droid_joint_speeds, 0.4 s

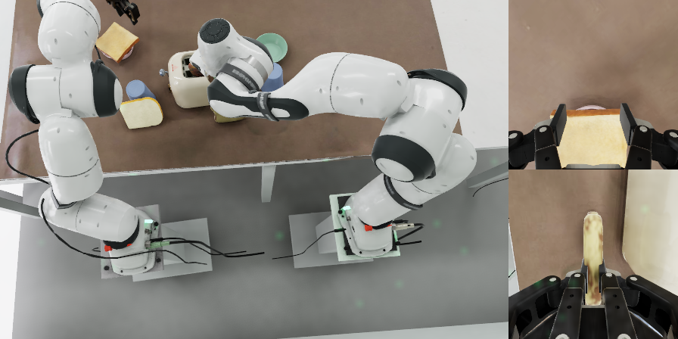R joints 24 1 27 -120 -1 122 -41, 330 32 133, -1 1 -100, 100 7 -1, 14. L joints -24 30 21 -85 -10 113 42, 695 363 93, -1 0 -100, -65 -76 0, 60. Camera -178 -26 1145, 27 -1 -96, -7 -100 -1

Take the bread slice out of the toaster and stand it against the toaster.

[0.00, -0.01, 0.00, -0.02, 0.00, 0.02, 0.01, 0.68, 0.00, 0.00, 0.00, 0.00, 0.00, 0.00, 0.00, 0.31]
